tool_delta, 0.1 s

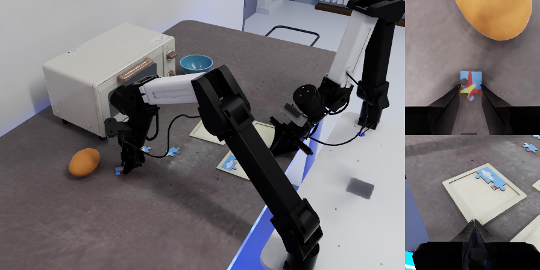R 190 743 887, -72 58 -39, -47 1 88, 0. L -203 745 838, -33 94 -9, -26 0 97, 28. Camera 758, 0 61 80, 100 0 0

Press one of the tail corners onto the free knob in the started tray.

R500500500500500500500 L506500479500499500493
